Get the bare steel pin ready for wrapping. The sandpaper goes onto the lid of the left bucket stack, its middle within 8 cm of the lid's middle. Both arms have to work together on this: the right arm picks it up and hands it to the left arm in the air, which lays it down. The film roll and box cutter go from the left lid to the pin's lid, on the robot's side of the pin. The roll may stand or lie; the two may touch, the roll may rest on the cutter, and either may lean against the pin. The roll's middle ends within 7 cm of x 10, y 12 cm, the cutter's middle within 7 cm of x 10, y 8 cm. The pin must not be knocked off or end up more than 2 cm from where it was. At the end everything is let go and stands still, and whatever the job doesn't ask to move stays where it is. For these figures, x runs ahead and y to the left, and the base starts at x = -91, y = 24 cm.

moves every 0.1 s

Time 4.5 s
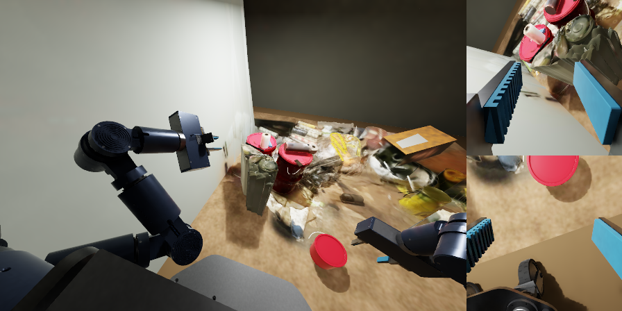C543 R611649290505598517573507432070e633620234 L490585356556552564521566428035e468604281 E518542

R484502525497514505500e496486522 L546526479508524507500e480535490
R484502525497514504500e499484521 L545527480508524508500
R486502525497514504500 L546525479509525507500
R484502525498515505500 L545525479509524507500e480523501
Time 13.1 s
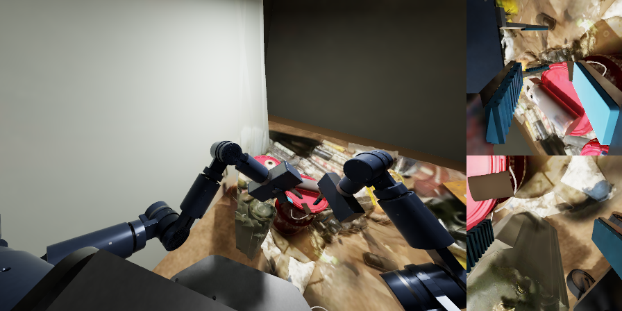C543 R591653325490599504507505400070e613604262 L557623323575566495434575504034e457614292 E518542

B518491507
B519491507
B519491507
B519491507
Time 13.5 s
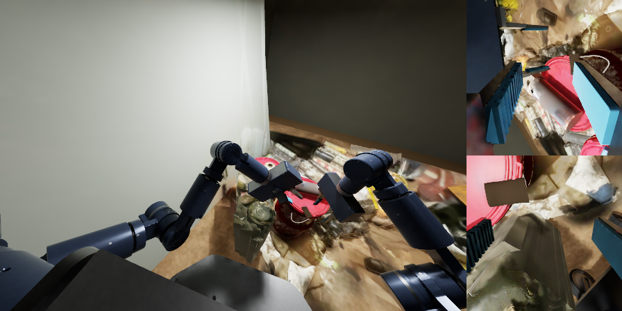C543 R591653325490599504507505400070e612604262 L557623323575566495434575504034e457614292 E518542

B519491507
B518491506
B518491506
B518491507
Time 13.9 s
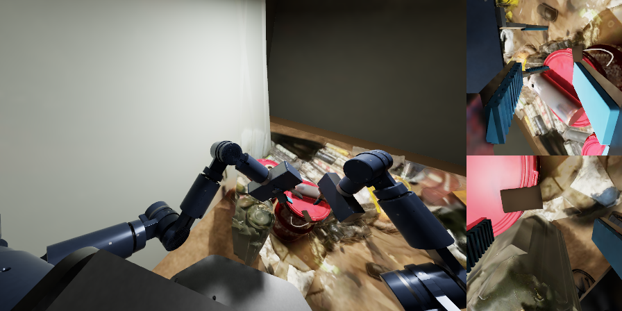C543 R591653325490599504507505400070e612604262 L557623323575566495434575504034e457614292 E518542

B518491507
B518491507
B518491507
B514493505
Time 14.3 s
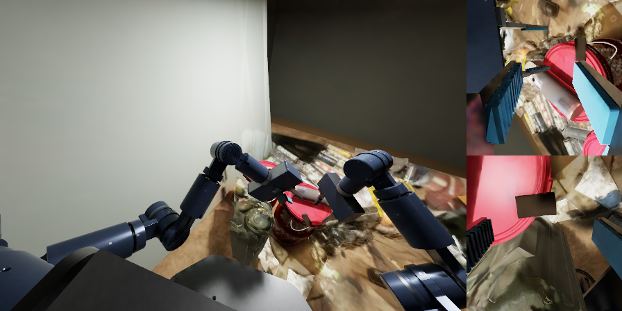C543 R591653325490599504507505400070e612604261 L557623323575566495434575504034e457614292 E518542

B509495503
B505497502
hold
hold
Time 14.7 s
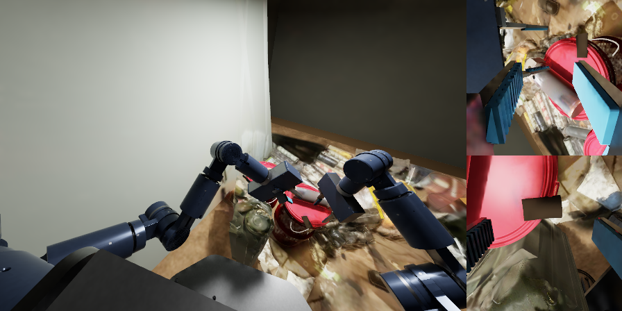C543 R591653325490599504507505400070e612604262 L557623323575566495434575504034e457614292 E518542

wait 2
R498509500500498500500
R496519501501496499500
R495526502501496499500
R494531502500495500500
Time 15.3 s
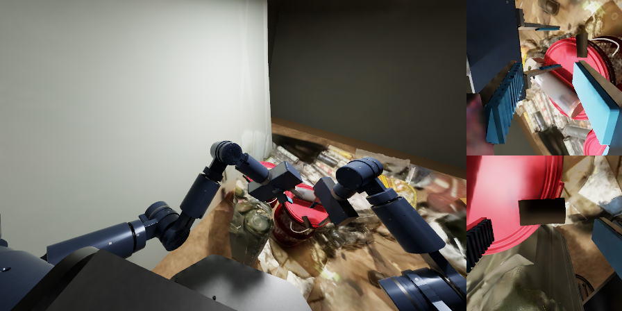C543 R589662326490599504513505401070e611607260 L557623323575566495434575504034e457614292 E518542

R495525501500496500500
R496517501500497500500
R498508501
hold
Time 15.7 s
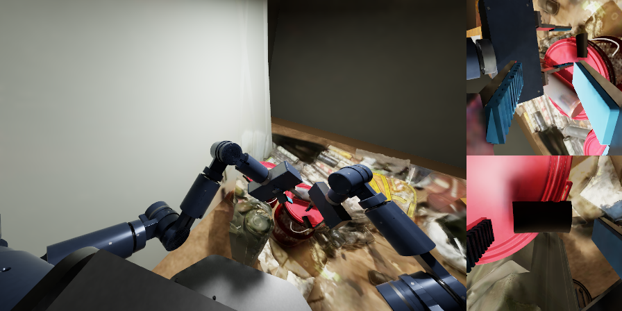C543 R588668326490599503516505401070e610609259 L557623323575566495434575504034e457614292 E518542

hold
hold
R498511500
R496522501
R497520500
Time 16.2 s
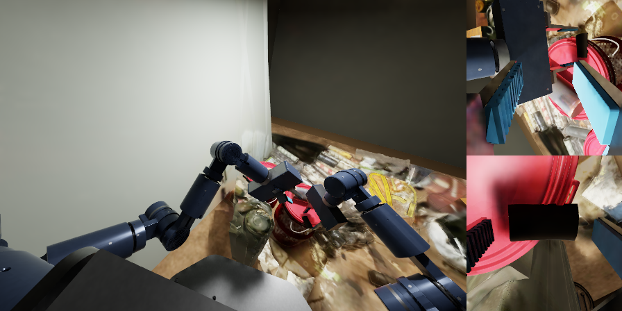C543 R587674326490599503516505401070e609610258 L557623323575566495434575504034e457614292 E518542

R499514500
R499509500
R500506500
R500505500
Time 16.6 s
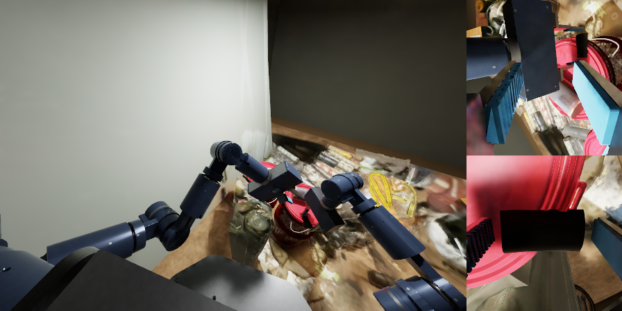C543 R587677327490599503516505401069e608611257 L557623323575566495434575504034e457614292 E518542

R500505500
R499507497e496503498
R500500500 B500500500
R500500500
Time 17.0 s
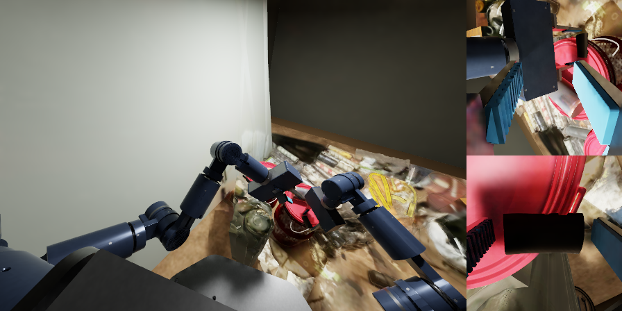C543 R588677327491599504517506402069e608612257 L557623323575566495434575504034e457614292 E518542

R497502497
R501500496
R498495499
R500494500
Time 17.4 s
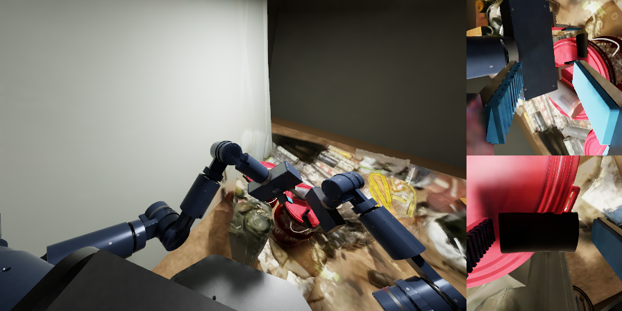C543 R588676326491600503517505402069e608612257 L557623323575566495434575504034e457614292 E518542

R500498500500500500495
R500499500500500500495
R500500500500500500490
R500500500500500500490
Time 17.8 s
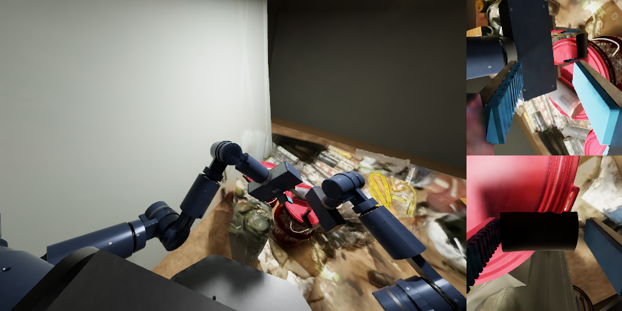C543 R588676326491600503517505402057e608611257 L557623323575566495434575504034e457614292 E518542

R499499500500500500490
R500499500500500500490
R500500500500500500490
R500500500500500500490
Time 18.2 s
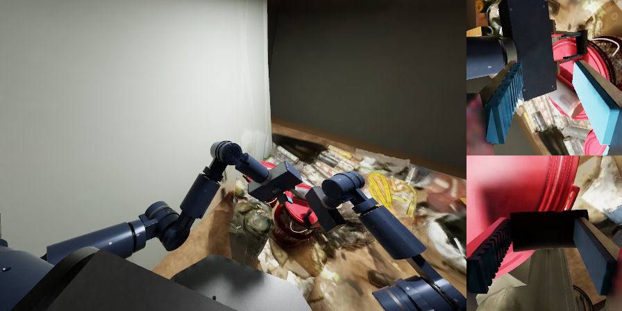C543 R588676326491600503517505402042e608611257 L557623323575566495434575504034e457614292 E518542

R500500500500500500490
R500500500500500500490
R500500500500500500490
R500500500500500500490
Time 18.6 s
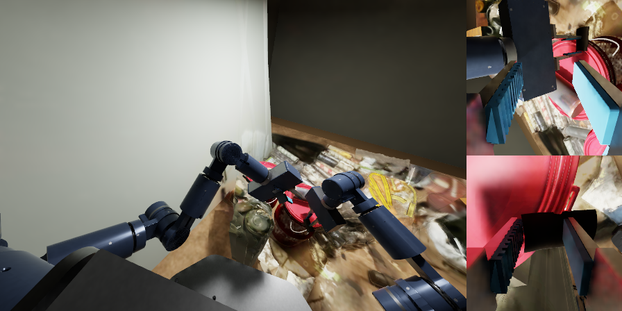C543 R588676326491600503517505402029e608611257 L557623323575566495434575504034e457614292 E518542

R500500500500500500490
R500500500500500500490
R500499500500500500490
R500500500500500500490
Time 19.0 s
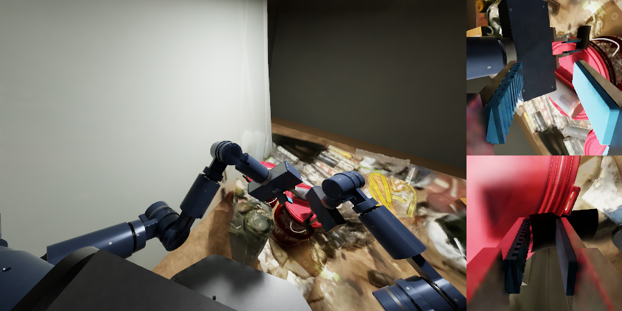C543 R588676326491600503517505402018e608611257 L557623323575566495434575504034e457614292 E518542

R500500501500500500491
R500499500500500500492
R500499500500500500492
R500500500500500500493
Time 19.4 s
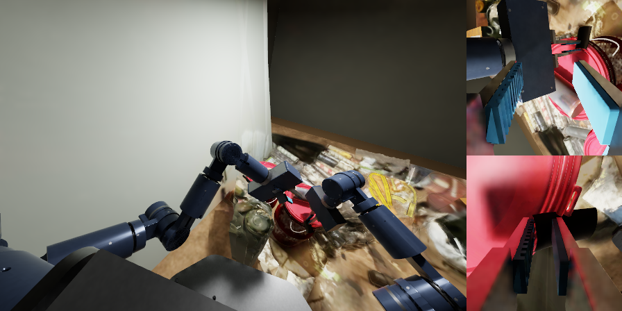C543 R588675327491600504517505402012e608611258 L557623323575566495434575504034e457614292 E518542

R500500500500500500494
R500500500500500500494
R500499500500500500495
R500500500500500500505
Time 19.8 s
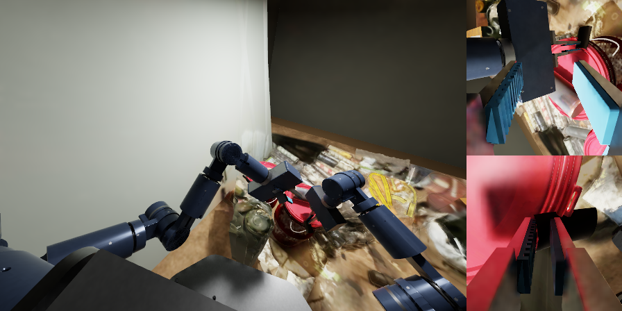C543 R588675327491600504517505402010e608611258 L557623323575566495434575504034e457614292 E518542

hold
hold
hold
hold
R500500501500500500514
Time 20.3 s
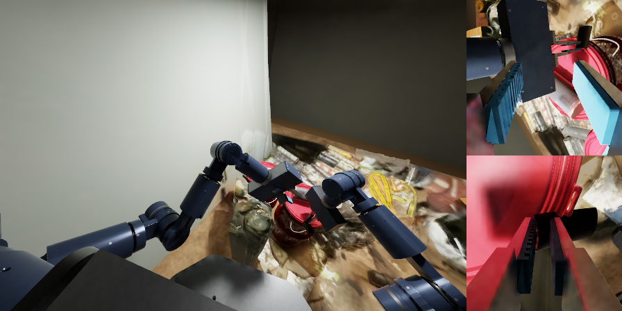C543 R588675327491600504517505402015e608611258 L557623323575566495434575504034e457614292 E518542

R500500502
R500500502500500500490
R500499502500500500490
hold
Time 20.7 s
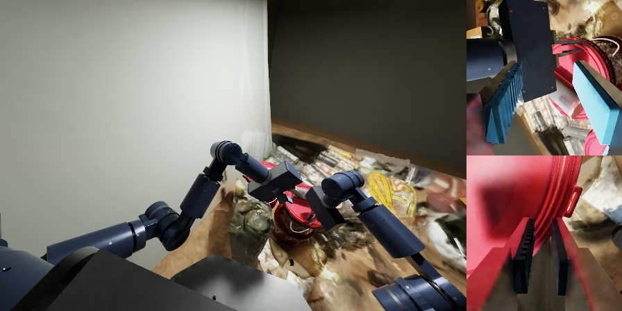C543 R588676327491600503516504401013e608611258 L557623323575566495434575504034e457614292 E518542

hold
hold
hold
hold
